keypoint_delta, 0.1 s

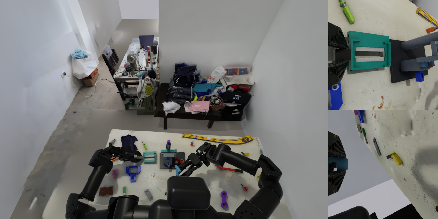R 103 1043 322, -75 35 -56, 46 -34 -82, 22. L -161 1150 482, 71 70 12, 2 14 -99, 20. Camera 1182, 1 77 63, 100 -1 0

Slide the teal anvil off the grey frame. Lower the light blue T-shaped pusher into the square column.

R500500500510492482490508518 L501503500498499520499505481
